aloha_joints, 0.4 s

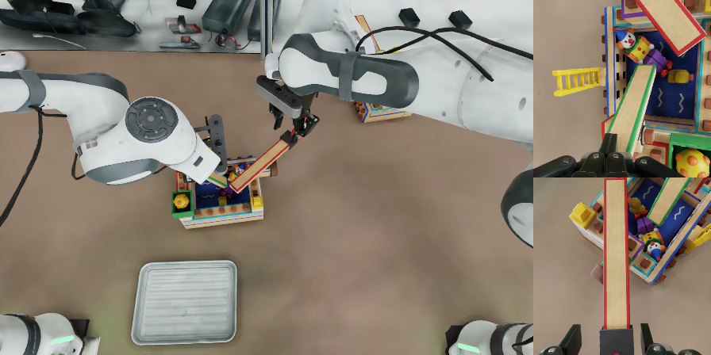R joints 42 33 -5 -85 19 114 -107, 505 -47 194, -19 18 -97, 68 73 0, 57. L joints -60 0 15 -138 31 147 13, 415 185 196, 34 6 -94, -93 -14 -34, 0. Camera 11 -1 904, 45 0 -89, 2 -100 1
[-1.042, 0.005, 0.259, -2.417, 0.538, 2.564, 0.225, 0.01, 0.727, 0.579, -0.081, -1.489, 0.332, 1.996, -1.864, 0.65]

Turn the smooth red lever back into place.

[-1.042, -0.005, 0.263, -2.426, 0.539, 2.565, 0.228, 0.00, 0.731, 0.592, -0.079, -1.495, 0.335, 2.018, -1.863, 0.66]
